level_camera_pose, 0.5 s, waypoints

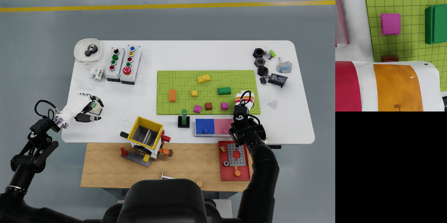R 332 1178 553, -16 98 15, 7 -14 99, 46, tips -72 106 182, -80 178 201, -69 120 145, -87 120 134, -108 124 127. L -285 980 438, 83 56 -8, 14 -6 99, 44, tips -1 135 172, 3 202 183, 17 144 132, 32 153 122, 53 161 116. Camera 1207, -1 91 41, 100 2 0
R583794388484598515507486599046t500500500i500500500m500500500r500500500l500500500 L429745360583556492514494599044t500500500i500500500m500500500r500500500l500500500

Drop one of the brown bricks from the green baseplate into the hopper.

R583797388484598515508486599017t501504500i500491500 L429745360583556492514494599050i500499500
